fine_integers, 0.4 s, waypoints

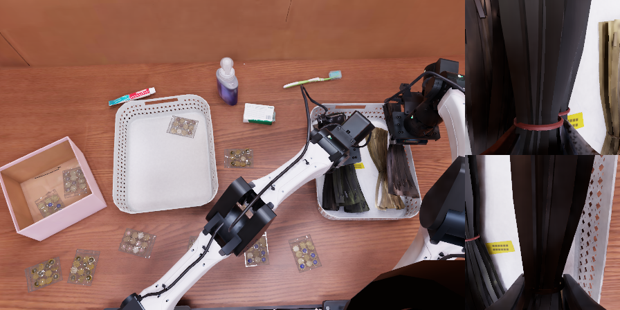R 399 -371 122, 9 1 -100, -6 -100 -2, 22. L 396 -249 49, 33 -42 -85, -2 -90 43, 24. Camera 6 58 896, 42 -1 -91, -3 -100 0
39902,-37149,12225,-31243,959,-1448,2236,39639,-24911,4924,26539,703,4600,2422

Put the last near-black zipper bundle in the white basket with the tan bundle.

39746,-36995,11794,-31314,1034,-1287,0,39424,-25397,1950,26576,771,4438,0
